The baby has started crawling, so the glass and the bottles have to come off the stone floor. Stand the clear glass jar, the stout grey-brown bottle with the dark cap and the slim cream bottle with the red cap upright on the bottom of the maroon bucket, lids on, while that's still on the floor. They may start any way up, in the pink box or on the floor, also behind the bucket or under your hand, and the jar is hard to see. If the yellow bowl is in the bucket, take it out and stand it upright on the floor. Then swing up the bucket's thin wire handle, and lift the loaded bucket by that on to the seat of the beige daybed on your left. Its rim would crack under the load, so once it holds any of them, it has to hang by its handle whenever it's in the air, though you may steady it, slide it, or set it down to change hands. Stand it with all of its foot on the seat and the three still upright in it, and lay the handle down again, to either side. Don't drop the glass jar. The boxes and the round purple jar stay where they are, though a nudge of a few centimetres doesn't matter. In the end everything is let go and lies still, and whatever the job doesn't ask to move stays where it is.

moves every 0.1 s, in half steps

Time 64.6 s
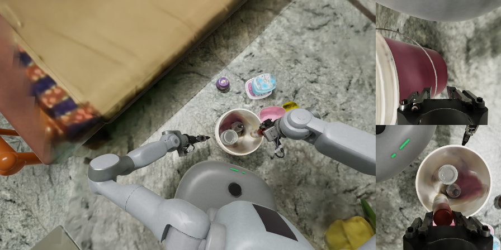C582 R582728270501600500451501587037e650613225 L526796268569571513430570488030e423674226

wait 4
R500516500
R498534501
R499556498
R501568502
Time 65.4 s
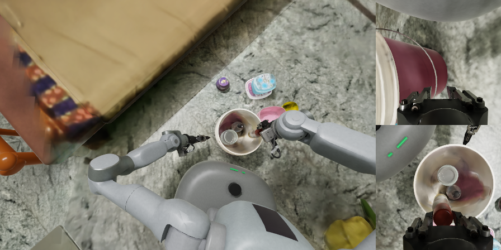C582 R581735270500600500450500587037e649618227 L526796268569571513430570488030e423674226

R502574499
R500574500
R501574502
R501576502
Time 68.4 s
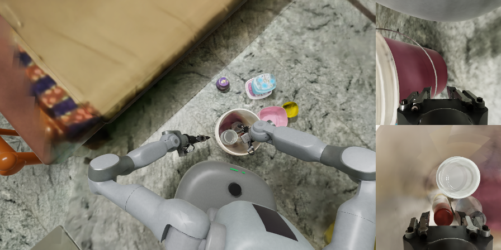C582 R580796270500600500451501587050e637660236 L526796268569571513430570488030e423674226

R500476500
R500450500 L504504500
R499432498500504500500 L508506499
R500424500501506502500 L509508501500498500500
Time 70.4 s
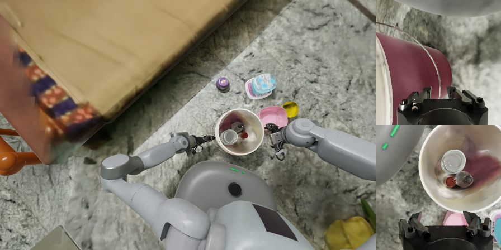C582 R595746265500600500470500595082e659625221 L536803269569571516431571484030e429684226

R547488478500508500500 L507512502
R545494479500508500507 L505508502
R559500476500508500507e526478461 L504510500
R569500472498510501505e529476453 L506510500
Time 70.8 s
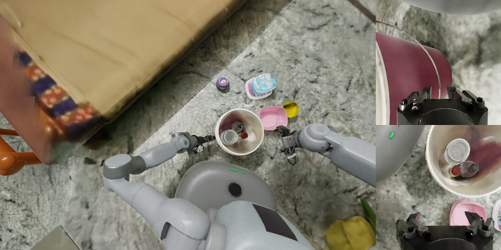C582 R608745261500600501476499597089e666621211 L538805269569571516431571484030e431687226

R551500477497508499500 L504508500
R539502479498506501507 L501504502500500500470
R536500482500504500507 L500502500500500500470
R536500482500504500505 L499500498500500500481
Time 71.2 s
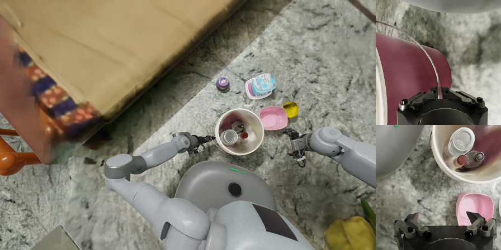C582 R616745257500600500480500598095e670619205 L538806269569571516431570484007e431687226

R529500485500504500500e506482481 L500500500500500500494
R523500487e501482487 L500500500500500500494
R519500489 L500500500500500500494
R514500491498502501500
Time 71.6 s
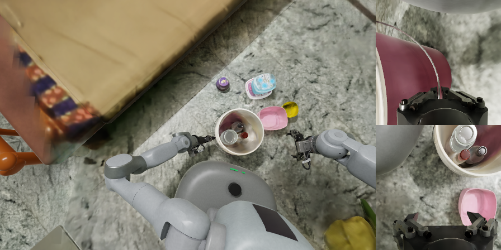C582 R621745255500600500482500598095e671617202 L538806269569571516431570484007e431687226

R514498493
R514498493
R515500494500502500500e498486494
R511500494e497486497
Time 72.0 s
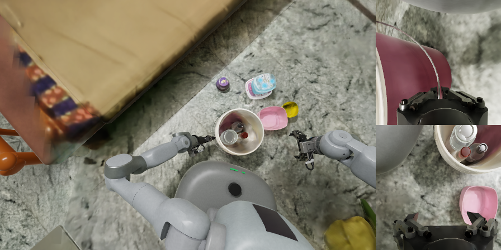C582 R623745255500600500483500599095e672616200 L538806269569571516431570484007e431687226

R506500493
R500500496
hold
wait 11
L493490498500500500508
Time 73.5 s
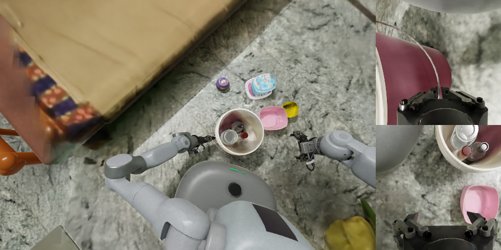C582 R624745254500600500483500599095e672615200 L538806269569571516431570484007e431686226

L488482496
L472450493
L460422491
L466404494
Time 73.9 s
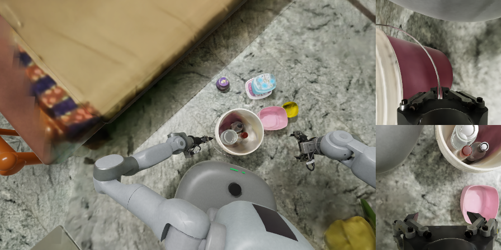C582 R624745254500600500483500599095e672615200 L532795268569571516431570484007e425676226

L475402496
L490398497
L501396497
L517394500
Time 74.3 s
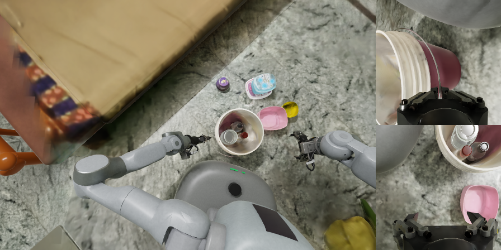C582 R624745254500600500483500599095e672615200 L529775267568572516430570483005e418660226

L529396502
L543398506
L550402509
L560408512
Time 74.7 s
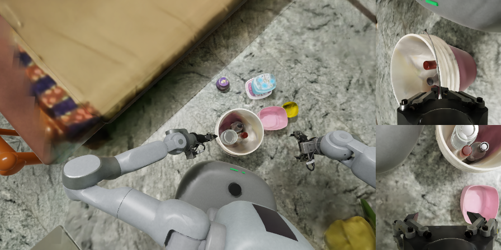C582 R624745254500600500483500599095e672615200 L536757269568572516430570483005e417652227

L565414514
L578424516
L585430517
L583446516
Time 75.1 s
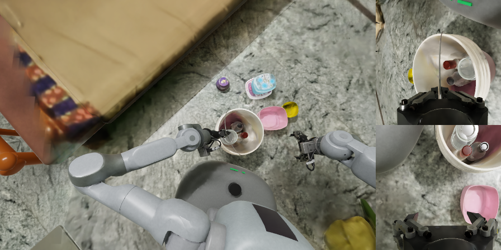C582 R624745254500600500483500599095e672615200 L551743272568572516430570484005e420659230

L572460516e530582512
L560472512e531576510
L537482508
L529490510
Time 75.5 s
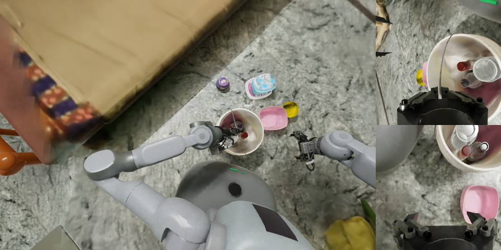C582 R624745254500600500483500599095e672615200 L561739274569571515431570484005e425671232

L530494512
L530494512
L522496509
L518498508
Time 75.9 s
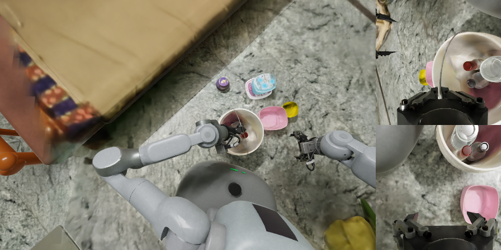C582 R624745254500600500483500599095e672615200 L567738275569571516431570484005e429677235

L515498507
L513498506
L513498506
L515498505
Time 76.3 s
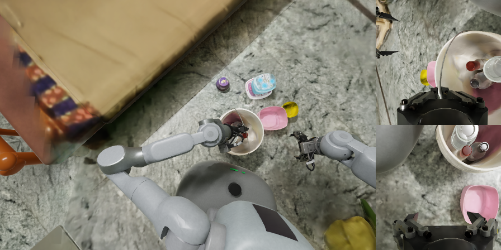C582 R624745254500600500483500599095e672615200 L570737276569571516431570484006e432680236

L513498506
L506498504
hold
hold
hold
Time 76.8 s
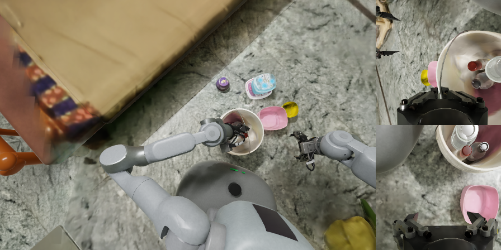C582 R624745254500600500483500599095e672615200 L571737276569571516431570484006e433681237

L501494502502500499490
L499490503
L494476507
L491460510502498499495
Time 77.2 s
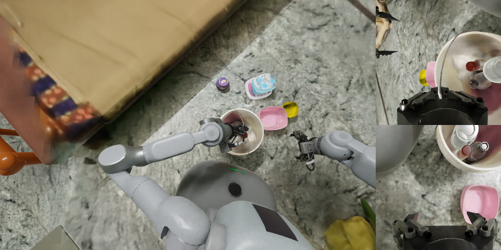C582 R624745254500600500483500599095e672615200 L569737276567572515430569483005e432679237

L489436517503496497495
L489416521504496494495
L481406524505494496495
L476402528505492496495
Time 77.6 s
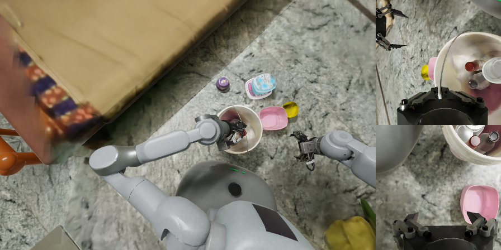C582 R624745254500600500483500599095e672615200 L563725279566573517430569479005e428672236

L471400532507492495495
L464402535507490495495
L454402538506488498495
L450402542506486498495
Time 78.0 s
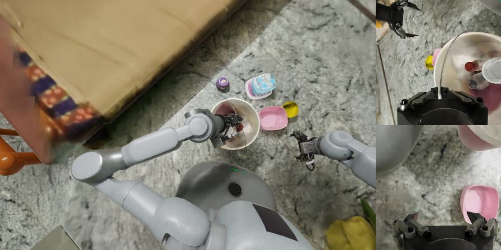C582 R624745254500600500483500599095e672615200 L554709284565573522432569473005e422659233

L445402546508484497495
L442404549508482497495
L442402549508482497495
L442404549508482497495
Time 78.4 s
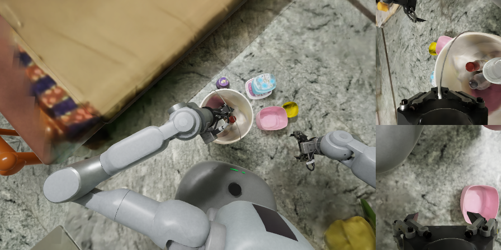C582 R624745254500600500483500599095e672615200 L541693292561573531436569465005e416639225

L440404550508482497495
L438402553508482497495e494398443
L438402553508482497495e499412445
L435404554506482500495
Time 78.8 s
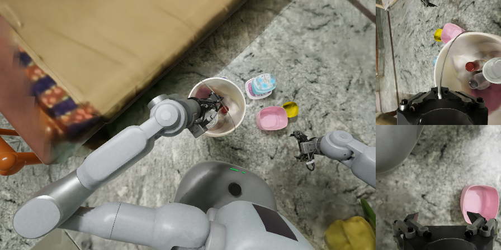C582 R624745254500600500483500599095e672615200 L528677300557573538441569458005e414622214

L434404552506482498495
L437400553508480497495
L435400554508480497495
L434400552506480498495
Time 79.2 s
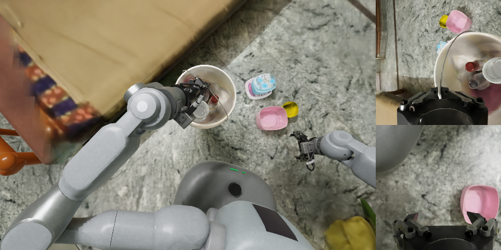C582 R624745254500600500483500599095e672615200 L515662307551573545447568450005e415615208

L434398552508480497495
L432396553508480497495
L431396551508480497495
L433396550508480497495
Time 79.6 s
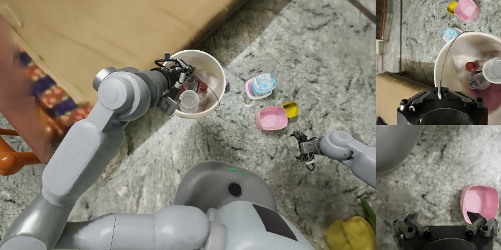C582 R624745254500600500483500599095e672615200 L501647316545573552453569444005e416611205

L429398550506480498495
L427396551506480498495
L424396554508480499495
L421396553508482499495
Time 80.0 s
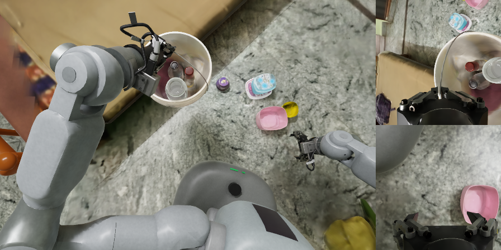C582 R624745254500600500483500599095e672615200 L486631324537573557461568439005e418605205

L428414548506484498495
L439430542506486498495
L444442538506486498495
L442450539508486497495
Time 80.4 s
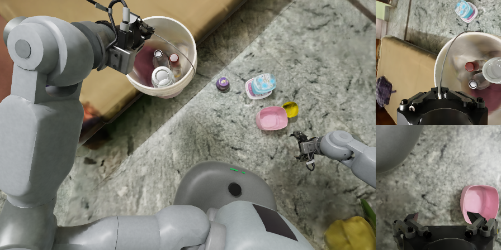C582 R624745254500600500483500599095e672615200 L475624331532573560466568435005e421600207

L438458540508486497495
L440466539506488500495
L437470538504488500495e512478504
L435472539506488498495e513480506
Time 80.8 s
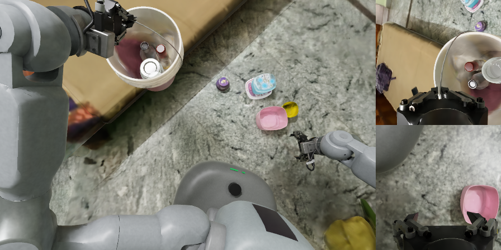C582 R624745254500600500483500599095e672615200 L461621339526573563472569433005e422597209

L432472542506486498495
L459476528506490500495
L461472527506492500495
L450472533506492498495
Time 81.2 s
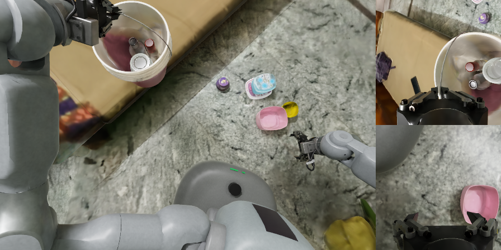C582 R624745254500600500483500599095e672615200 L451622344522573565477568431005e424595211

L434472541506488500495
L455470529508490499495
L458468531508492499495
L449470536508490497495
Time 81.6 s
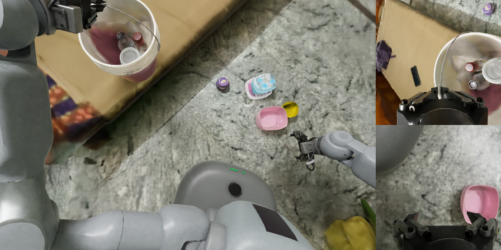C582 R624745254500600500483500599095e672615200 L440622350517573566482568429005e425595215

L438470540506488498495
L439470542506488500495
L439470542508488499495
L454468532508492499495
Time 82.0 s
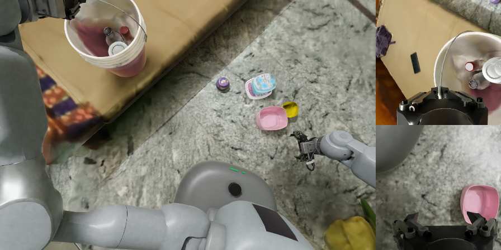C582 R624745254500600500483500599095e672615200 L427623357511573567487568428005e428594221

L458474531508492499495
L456482536508492499495
L455488534506492500495
L460488530506492498495
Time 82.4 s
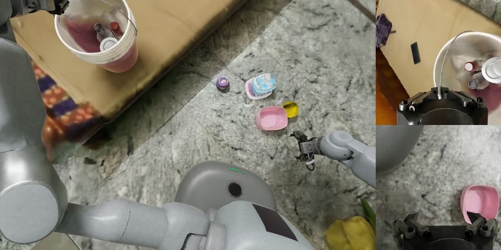C582 R624745254500600500483500599095e672615200 L418625362507573568491568427005e429594225

L482480520508496497495
L489476517508498499495
L487476518506498500495
L490486514506498500495
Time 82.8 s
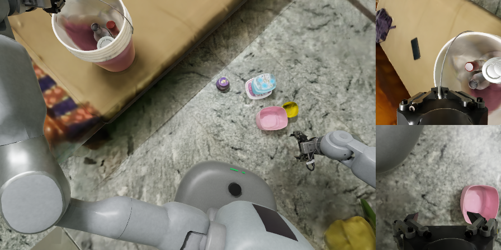C582 R624745254500600500483500599095e672615200 L414627364506573568493568427005e430595228

L500488511506500500495
L507490508508500499495
L507492506506500500495
L507490506
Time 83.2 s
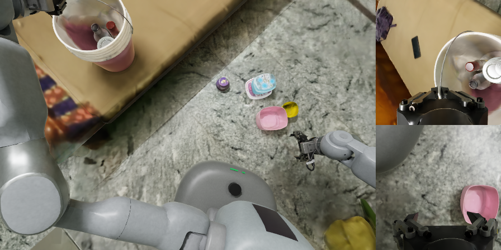C582 R624745254500600500483500599095e672615200 L414629365505572569493569428005e429596227

L507494506
L506500504
L505502502
L505502502502502499514
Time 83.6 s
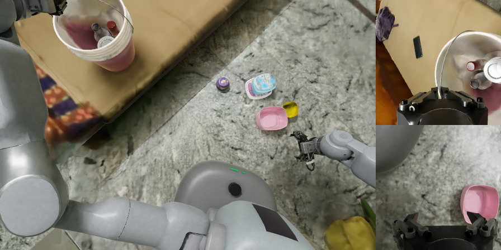C582 R624745254500600500483500599095e672615200 L414629365505571570493571430006e428596226

L505502502499502498506
L504502500
hold
hold
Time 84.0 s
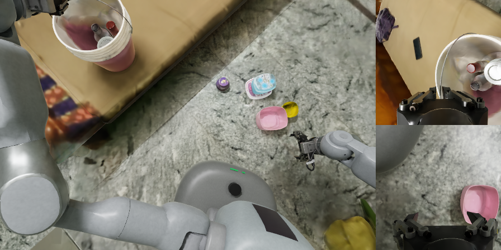C582 R624745254500600500483500599095e672615200 L414629365506571570494570429011e428597226

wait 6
L500500483
L498502467
L498512448
L499524434
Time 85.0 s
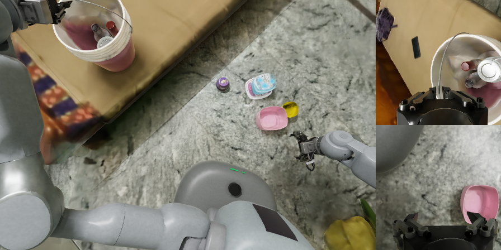C582 R624745254500600500483500599095e672615200 L413629359505571570493571430011e425599220

L504522443
L505526445
L499532439
L497536439
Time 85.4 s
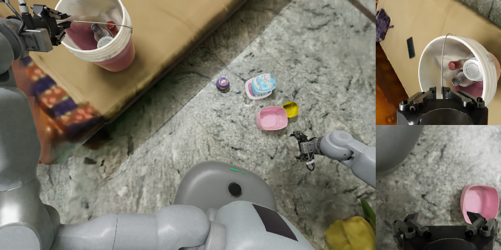C582 R624745254500600500483500599095e672615200 L411634345506571570494571430011e418606206

L497542441
L496546442
L495544446
L499554451
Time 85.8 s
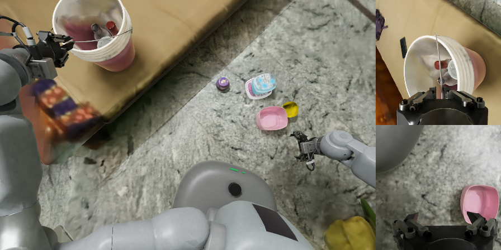C582 R624745254500600500483500599095e672615200 L410641335506571570494571429011e416609195

L501560457
L502562461
L503564467
L504568471
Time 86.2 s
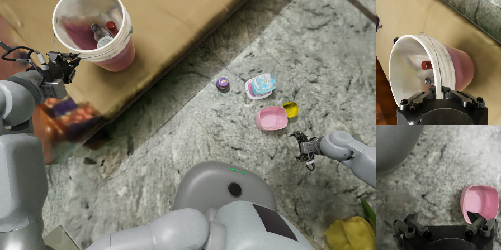C582 R624745254500600500483500599095e672615200 L409654327506571571494571430011e416610185

L505568475
L506568483
L504574488
L505572490
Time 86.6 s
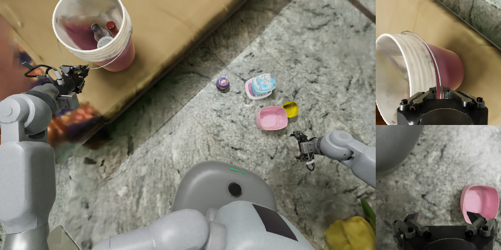C582 R624745254500600500483500599095e672615200 L409667323506571570493571429011e416611181

L506570498
L504572505
L507572508
L508568516
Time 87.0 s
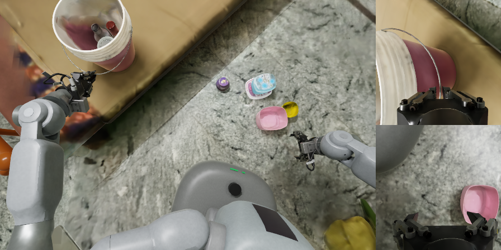C582 R624745254500600500483500599095e672615200 L409681324506571570493570429011e415612183

L507568525
L507566525
L504558528
L503554531
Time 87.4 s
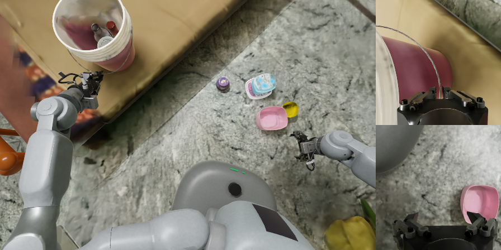C582 R624745254500600500483500599095e672615200 L410693330506571570493570429011e414615188

L501516504500500500510
L497480475502500499510
L494440455502498499539
L501422451500500500534
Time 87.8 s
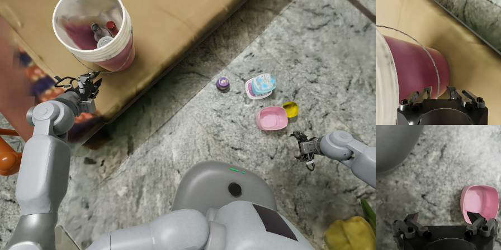C582 R624745254500600500483500599095e672615200 L408687324506571570494570429038e415612184

L504412458503502501540
L505418466502502499539
L504442477500500500539
L502460489500500500525
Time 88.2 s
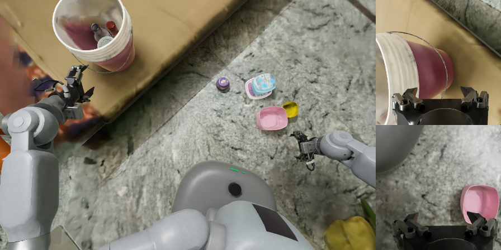C582 R624745254500600500483500599095e672615200 L408673318506571570493571429089e418608176

L505486496500500500511
L502496499
hold
hold
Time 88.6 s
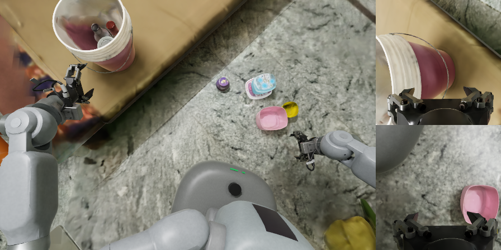C582 R624745254500600500483500599095e672615200 L408671317506571571493571430096e419607175

hold
hold
hold
hold
